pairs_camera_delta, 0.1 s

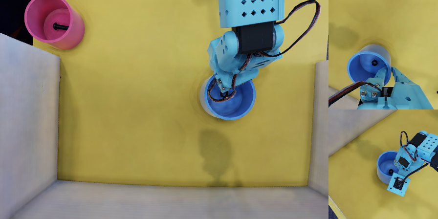R 93 -47 378, 4 7 100, -42 -90 8, 6. Camera 446, -1 4 -100

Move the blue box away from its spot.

position x=-30 y=+6 z=+3 rotation rx=-0.4 ry=-0.5 rz=+7.0 grip=-6
